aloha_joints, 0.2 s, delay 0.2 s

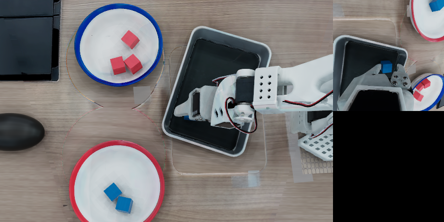R joints 3 -17 52 35 6, 197 -13 30, 32 -1 -95, 95 -2 33, 31. Camera 234 124 666, 0 -21 -98, -100 -2 0
[0.047, -0.299, 0.909, 0.618, 0.100, 0.27]

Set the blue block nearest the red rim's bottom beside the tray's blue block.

[0.020, -0.389, 0.813, 0.793, 0.157, 0.27]
